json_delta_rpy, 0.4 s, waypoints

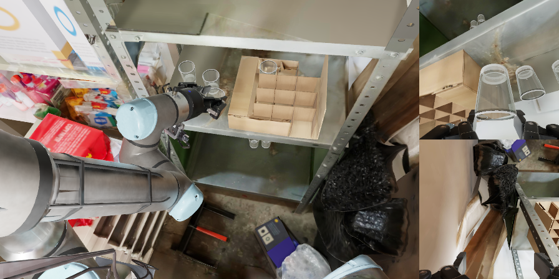R 376 -370 425, 50 0 -87, 0 100 0, 87. L 540 146 134, 72 -33 -61, 48 87 10, 53. Camera 72 -1 751, 46 19 -87, 20 -97 -11

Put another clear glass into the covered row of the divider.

{"left": {"position": {"x": -2.9, "y": -36.3, "z": 38.6}, "rotation": {"roll": 3.2, "pitch": -2.1, "yaw": 15.4}, "grip": 0.15}}
